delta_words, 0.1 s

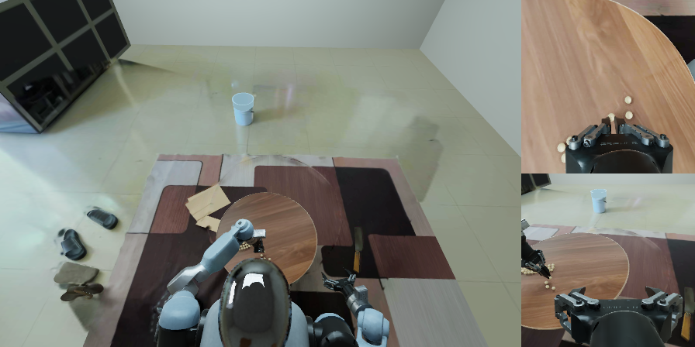R 341 1109 314, -18 60 78, 98 3 20, 104. L 28 1326 478, 34 94 -3, -6 -1 -100, 10. Camera 1356, 1 78 62, 100 -1 0

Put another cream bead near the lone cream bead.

L right 5 down 5 tipaway 0 close 10
